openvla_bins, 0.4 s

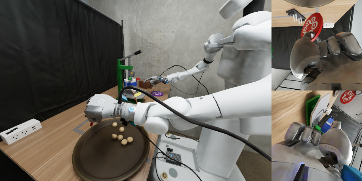R 121 -76 951, -69 40 -61, 65 -2 -76, 66, tips -28 -119 246, -26 -201 247, -3 -140 142, 17 -141 135, 35 -148 125. L -183 87 434, -52 51 68, -85 -25 -46, 7, tips -54 157 218, -55 173 221, -30 149 127, -9 151 124, 10 157 116. Camera 407, -1 -94 -34

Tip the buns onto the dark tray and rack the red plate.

128 128 128 128 128 128 179 128 128 128 128 128 128 128 128 128 128 128 128 128 128 128 119 111 146 82 143 164 0 128 128 128 128 128 128 128 128 128 128 128 128 128 128 128
